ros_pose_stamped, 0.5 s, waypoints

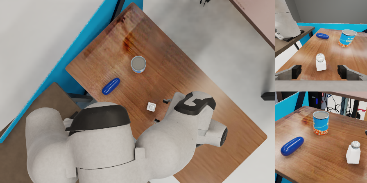R 343 -173 88, -31 66 -68, 92 39 -4, 78. Camera 295 -78 1015, 3 4 -100, 74 -68 0
pose: {position: {x: 0.3429, y: -0.1730, z: 0.0880}, orientation: {x: -0.513, y: -0.760, z: -0.206, w: 0.341}}
gripper: {position: 0.0780}

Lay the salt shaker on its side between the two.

pose: {position: {x: 0.3607, y: -0.1847, z: 0.0669}, orientation: {x: -0.436, y: -0.760, z: -0.240, w: 0.418}}
gripper: {position: 0.0779}
